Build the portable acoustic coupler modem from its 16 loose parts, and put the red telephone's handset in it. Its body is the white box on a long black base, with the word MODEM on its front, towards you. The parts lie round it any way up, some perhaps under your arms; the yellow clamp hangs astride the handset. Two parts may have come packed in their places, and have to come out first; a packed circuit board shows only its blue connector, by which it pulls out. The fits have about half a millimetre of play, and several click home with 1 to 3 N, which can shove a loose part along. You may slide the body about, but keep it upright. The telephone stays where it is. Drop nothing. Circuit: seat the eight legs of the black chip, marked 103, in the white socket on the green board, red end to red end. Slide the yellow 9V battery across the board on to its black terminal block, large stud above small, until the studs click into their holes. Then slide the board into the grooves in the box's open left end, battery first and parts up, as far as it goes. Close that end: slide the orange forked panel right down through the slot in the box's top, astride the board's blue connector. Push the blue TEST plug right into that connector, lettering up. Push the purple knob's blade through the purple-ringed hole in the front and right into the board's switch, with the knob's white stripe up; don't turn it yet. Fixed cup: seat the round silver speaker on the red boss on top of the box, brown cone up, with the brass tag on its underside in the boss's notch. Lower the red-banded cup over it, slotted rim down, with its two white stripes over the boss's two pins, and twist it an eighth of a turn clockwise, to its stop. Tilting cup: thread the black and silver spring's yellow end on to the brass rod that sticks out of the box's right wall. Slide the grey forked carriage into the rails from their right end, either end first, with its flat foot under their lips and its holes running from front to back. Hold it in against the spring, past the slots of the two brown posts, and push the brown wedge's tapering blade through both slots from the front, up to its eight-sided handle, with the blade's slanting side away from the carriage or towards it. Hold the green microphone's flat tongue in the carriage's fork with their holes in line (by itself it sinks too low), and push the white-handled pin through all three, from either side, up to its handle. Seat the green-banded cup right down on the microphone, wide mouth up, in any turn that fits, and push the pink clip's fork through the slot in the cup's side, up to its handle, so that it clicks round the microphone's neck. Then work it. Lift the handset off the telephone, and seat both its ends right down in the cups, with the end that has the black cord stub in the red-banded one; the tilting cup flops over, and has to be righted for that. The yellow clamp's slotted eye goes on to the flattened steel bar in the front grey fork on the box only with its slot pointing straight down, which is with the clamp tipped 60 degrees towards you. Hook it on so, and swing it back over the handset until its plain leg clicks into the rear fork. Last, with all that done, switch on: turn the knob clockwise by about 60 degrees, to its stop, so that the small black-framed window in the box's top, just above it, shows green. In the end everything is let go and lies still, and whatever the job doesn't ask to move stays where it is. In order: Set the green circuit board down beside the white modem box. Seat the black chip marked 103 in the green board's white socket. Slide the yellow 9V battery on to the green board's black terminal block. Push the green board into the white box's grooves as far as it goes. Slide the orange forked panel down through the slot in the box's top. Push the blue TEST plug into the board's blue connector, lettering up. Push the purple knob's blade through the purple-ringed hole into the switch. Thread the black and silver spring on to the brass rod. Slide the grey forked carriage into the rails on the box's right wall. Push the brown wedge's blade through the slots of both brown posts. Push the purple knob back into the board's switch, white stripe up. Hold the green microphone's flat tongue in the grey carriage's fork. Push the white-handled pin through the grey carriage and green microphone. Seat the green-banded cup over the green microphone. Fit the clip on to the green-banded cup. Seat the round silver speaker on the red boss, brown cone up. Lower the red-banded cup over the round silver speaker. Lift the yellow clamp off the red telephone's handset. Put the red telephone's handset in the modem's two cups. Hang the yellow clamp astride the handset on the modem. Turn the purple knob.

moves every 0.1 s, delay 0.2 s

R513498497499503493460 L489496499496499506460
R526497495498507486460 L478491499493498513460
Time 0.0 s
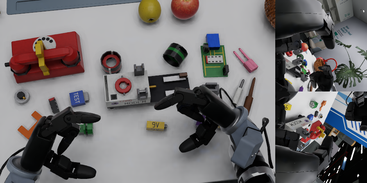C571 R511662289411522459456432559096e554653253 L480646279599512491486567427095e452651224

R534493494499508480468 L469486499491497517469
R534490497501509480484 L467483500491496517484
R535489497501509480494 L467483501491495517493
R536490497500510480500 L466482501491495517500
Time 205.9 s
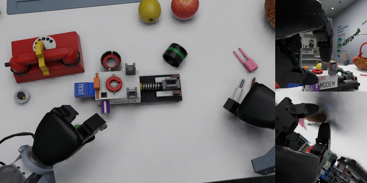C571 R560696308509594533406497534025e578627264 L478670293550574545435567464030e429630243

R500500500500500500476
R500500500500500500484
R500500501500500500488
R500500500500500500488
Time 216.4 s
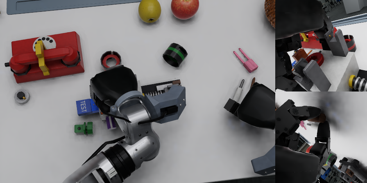C571 R560696307510594533406498535015e578626263 L488685314484599495522499403066e473651262

R472483491501488502490 L495502500499498501510
R466487488501486501490 L496495499499498501507
R466489487502486500490 L497488499499498501506
R463490484502485500490 L499484501500504500505
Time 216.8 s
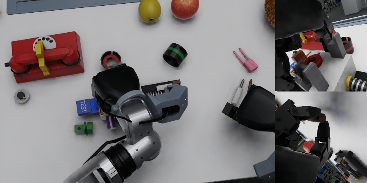C571 R554691302507594533403499523015e580622261 L488683315485599495522498403075e471651263

R461490482501485501490 L501485501499510498505
R470492486501489501490 L501491500499509498500
R470493486501489501490 L505492502498511497500
R467493485501488500490 L505492505498512497500
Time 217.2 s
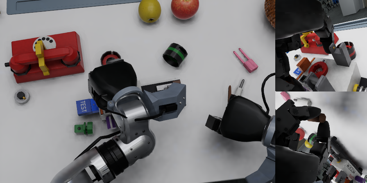C571 R545688297503594533400500510015e581621261 L488679315485599496515499401076e468650264

R463492482501486501490 L503491507498513497500
R459493482501483501490 L507488511497515496500
R457495481501481501490 L509485515497516495500
R463497483501483501490 L508487514497513496500
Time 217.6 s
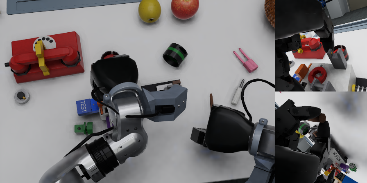C571 R536687291500594534400501497015e581621262 L490676317487599497499497400077e464648266

R475504492500489502490 L511485516497514495500
R484511501500494502490 L515482521497517495500
R491510503500497501490 L520481523497520495500
R496504502 L522484521496520495500
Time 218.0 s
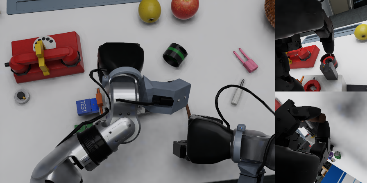C571 R527688288495594533402501482015e579624264 L495670323490600497479495402077e463645270

R496499500 L524489515496519494500
R495498500 L527492510496520494500
R495498499 L527498502496520494500
R495498499 L526501497496520494500
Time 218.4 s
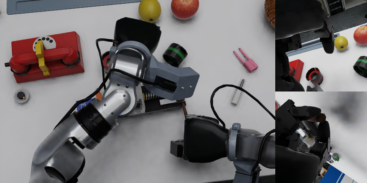C571 R527690288496594534402502482015e578626265 L503665328494600496455494411077e465640275

R495498499 L525506490496520493500
R496498500 L524509486496520493500
R497498500 L520512484497519493500
R498499499 L516514483496518494500
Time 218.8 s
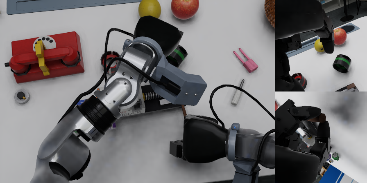C571 R526689288494594534402501481015e577626265 L513668325498600494432494427077e467638277

L511511487497514495500
L507509490497512495500
L505509492497511495500
L504508493496510495500
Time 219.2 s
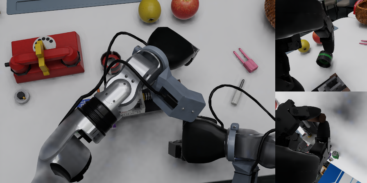C571 R525689288494594534402500481015e577626265 L517671321500600493421495439077e467639276

L502506495496508496500
L502504498497508496500
L502503499498508495500
L502504499498509495500
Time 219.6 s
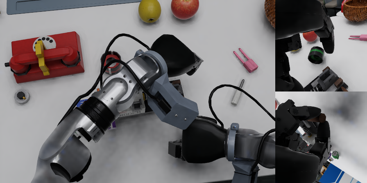C571 R525689288494594534402500481015e577626265 L518675318500600490414495450077e467638277

L502503499497509494500
L502501500497506495500
L501498501497502496500
L501496502498499496500
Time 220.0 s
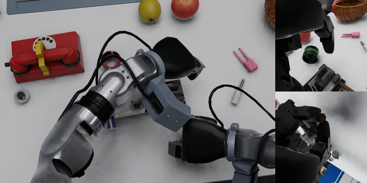C571 R525689288494594534402500481015e577626265 L518678317501599489408497460077e468637278

L502494502499498496500
L502494502499498496500
L502494502499498496500
L501496502499499497500
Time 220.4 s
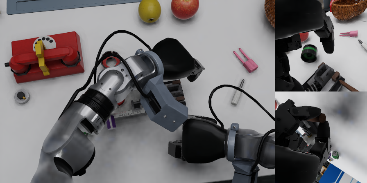C571 R525689288494594534402500481015e577626265 L518678317502599488408498461077e469636279

L500498502
L499499501
hold
hold
